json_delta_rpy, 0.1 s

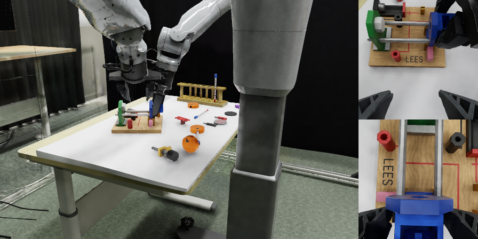R 385 -174 66, 24 13 -96, 45 -89 -1, 54. L 371 -36 144, 22 -44 -87, -89 -46 1, 49. Camera -139 736 389, 41 -85 -32, -90 -43 0

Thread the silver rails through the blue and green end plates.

{"right": {"position": {"x": -1.0, "y": -0.5, "z": 0.1}, "rotation": {"roll": -0.1, "pitch": 0.2, "yaw": 0.1}, "grip": 0.15}, "left": {"grip": 0.63}}
